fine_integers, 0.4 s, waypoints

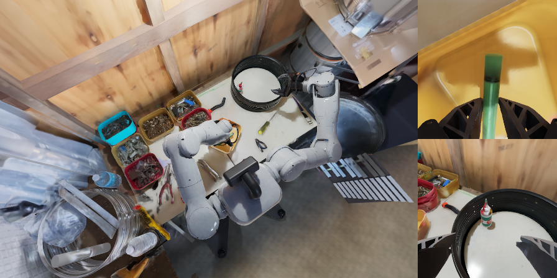R 366 -504 267, 71 39 -58, 49 -87 1, 79. L 301 -137 46, 3 -19 -98, 99 15 0, 17. Camera 27 151 1258, 26 -16 -95, -53 -85 0
36611,-50444,26659,-25244,-6766,-13028,7880,30132,-13741,4571,19463,22702,-1918,1663

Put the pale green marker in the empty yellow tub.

36611,-50444,26659,-25244,-6766,-13028,7880,30102,-13760,2463,19504,22702,-1917,3163
